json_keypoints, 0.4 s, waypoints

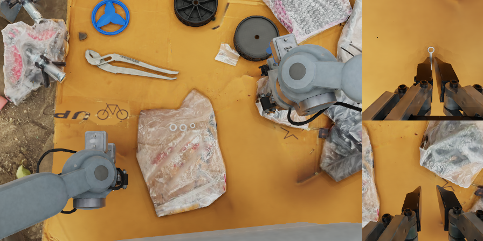R 309 -195 133, 0 0 -100, 16 -99 0, 19. L 193 182 11, 0 -1 -100, -6 -100 1, 6. Camera 120 28 1193, 17 -2 -99, -10 -99 0
{"right": {"points": [309.6, -194.9, 252.9, 305.9, -175.9, 132.8, 312.1, -214.6, 132.9]}, "left": {"points": [192.9, 183.2, 130.7, 192.1, 168.6, 10.9, 193.6, 194.8, 10.6]}}

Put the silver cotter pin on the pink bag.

{"right": {"points": [309.6, -195.0, 252.9, 305.9, -175.9, 132.9, 312.2, -214.7, 133.0]}, "left": {"points": [192.8, 186.5, 136.3, 192.3, 176.4, 16.3, 193.5, 196.4, 16.3]}}
